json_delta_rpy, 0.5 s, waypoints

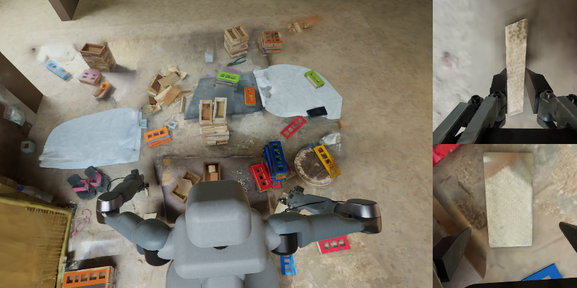R 242 -443 98, 15 -9 -98, -54 -84 -1, 101. L 453 492 18, 18 3 -98, 17 -98 0, 20. Camera -101 2 1587, 49 -2 -87, -7 -100 -2

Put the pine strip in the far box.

{"right": {"grip": 1.00}, "left": {"position": {"x": -0.1, "y": -14.5, "z": 105.1}, "rotation": {"roll": -0.1, "pitch": 0.1, "yaw": -0.1}, "grip": 0.00}}
